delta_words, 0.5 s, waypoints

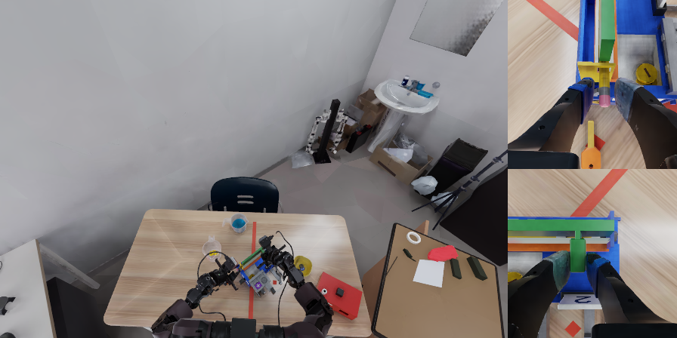R 61 1119 453, -38 79 48, 78 -1 62, 12. L -61 1144 391, 64 57 51, 62 0 -78, 17. Camera 1238, 1 74 67, 100 -1 0

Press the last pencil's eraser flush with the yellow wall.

R right 0 close 12 L left 25 down 7 near 20 tipaway 2 tipright 3 close 3
